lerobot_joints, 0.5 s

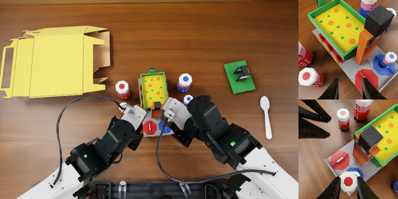R joints 38 58 43 -33 -12 -15, 203 -41 171, 36 56 -74, 84 -55 0, 19. L joints -47 53 28 -16 -13 -9, 214 59 139, 64 -41 -65, -56 -83 -2, 27. Camera 28 21 917, 31 0 -95, -1 -100 0
{"right_j1.pos": 37.7, "right_j2.pos": 58.1, "right_j3.pos": 42.5, "right_j4.pos": -33.2, "right_j5.pos": -12.2, "right_j6.pos": -14.7, "right_grip.pos": 20, "left_j1.pos": -47.4, "left_j2.pos": 53.3, "left_j3.pos": 27.8, "left_j4.pos": -16.2, "left_j5.pos": -12.6, "left_j6.pos": -8.9, "left_grip.pos": 28}

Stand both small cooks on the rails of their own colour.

{"right_j1.pos": 51.6, "right_j2.pos": 70.5, "right_j3.pos": 44.7, "right_j4.pos": -23.2, "right_j5.pos": -0.3, "right_j6.pos": 0.0, "right_grip.pos": 5, "left_j1.pos": -27.8, "left_j2.pos": 35.3, "left_j3.pos": 22.4, "left_j4.pos": -26.3, "left_j5.pos": 5.6, "left_j6.pos": 5.8, "left_grip.pos": 27}
